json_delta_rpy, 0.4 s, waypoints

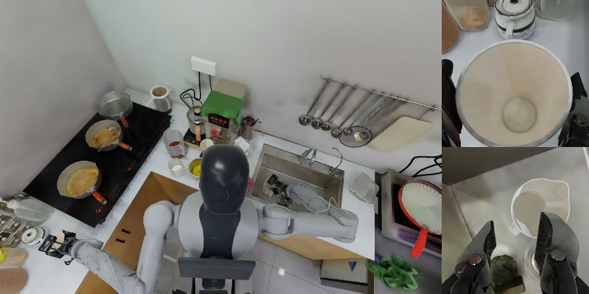R 305 -368 -4, 43 41 -80, 77 -63 9, 40. L -100 810 171, 15 93 -35, 98 -19 -8, 94. Camera -168 8 1314, 50 -1 -86, 3 -100 3

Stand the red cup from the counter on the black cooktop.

{"right": {"grip": 0.34}, "left": {"position": {"x": 124.0, "y": -29.4, "z": 105.9}, "rotation": {"roll": 0.1, "pitch": 0.0, "yaw": 0.0}, "grip": 0.76}}
